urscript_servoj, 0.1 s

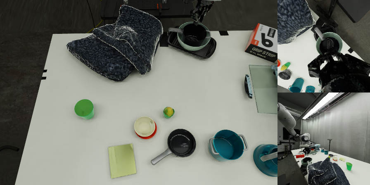R joints 4 -1 23 -136 1 135 -13, 444 225 167, 0 0 -100, -64 77 0, 27. Camera 1139 -56 821, -45 0 -89, 2 100 -1
servoj([0.0725, -0.0237, 0.3980, -2.3658, 0.0236, 2.3491, -0.2333])
rq_move(175)

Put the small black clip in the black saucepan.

servoj([0.0726, -0.0168, 0.3989, -2.3639, 0.0209, 2.3491, -0.2304])
